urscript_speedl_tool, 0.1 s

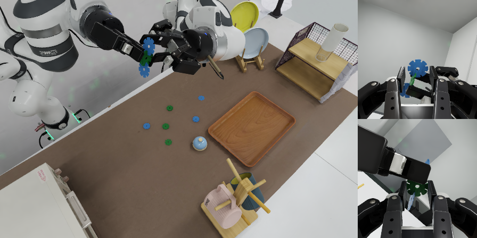R -72 315 355, 69 -6 -72, -52 -74 -43, 32. L -55 300 365, -65 -45 -61, -54 -30 79, 43. Camera 957, 0 83 55, 100 1 0

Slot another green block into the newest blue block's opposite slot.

speedl(in_tool([0.000, 0.000, 0.000, 0.00, 0.00, 0.00]), a=5) # right
rq_move(255) # right
speedl(in_tool([0.001, -0.001, 0.014, 0.00, 0.00, 0.00]), a=5) # left
rq_move(133) # left
